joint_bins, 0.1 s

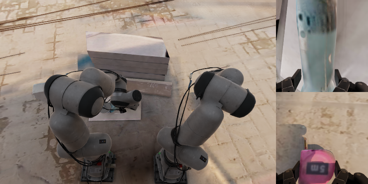R joints -34 21 -2 -135 56 160 -110, 430 -545 43, 33 10 -94, 34 -94 2, 68. L joints 7 8 -33 -155 65 142 -22, 355 144 51, 21 44 -87, -85 -36 -38, 70. Camera -140 -28 1172, 48 1 -88, 2 -100 0

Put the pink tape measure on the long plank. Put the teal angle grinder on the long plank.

135 118 131 118 127 134 143 80 126 120 128 136 123 124 144 86
